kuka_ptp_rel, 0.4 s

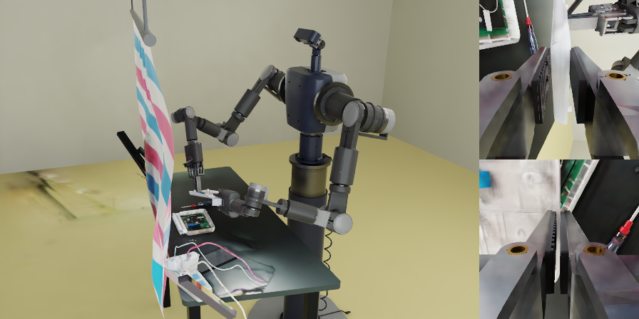R joints -51 93 74 -83 36 107 7, 513 -33 103, 3 47 -88, 40 -81 -42, 3. L joints -105 -78 100 -98 -86 81 -15, 484 146 136, 5 -96 -26, -13 -27 96, 14. Camera 943 1678 878, -32 -88 -34, -94 34 0

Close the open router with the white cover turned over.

R: PTP_REL {A1 0.00, A2 -0.09, A3 0.20, A4 0.12, A5 0.39, A6 -0.12, A7 0.00}
R: GRIP(17.8)
L: GRIP(0.0)
